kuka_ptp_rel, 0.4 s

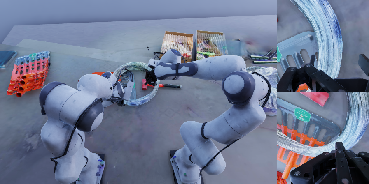R joints -67 32 82 -135 -7 148 -101, 505 -86 179, 3 49 -87, -89 -39 -25, 0. L joints -87 11 57 -146 -54 156 -55, 426 72 90, 11 -26 -96, -93 30 -19, 79. Camera -188 -17 1093, 56 -1 -83, -4 -100 -2

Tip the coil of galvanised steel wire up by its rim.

R: PTP_REL {A1 -0.15, A2 0.36, A3 0.07, A4 0.00, A5 0.00, A6 0.00, A7 -0.03}
R: GRIP(0.3)
L: PTP_REL {A1 -0.01, A2 -0.29, A3 0.00, A4 -0.17, A5 0.30, A6 0.18, A7 -0.22}
L: GRIP(79.6)
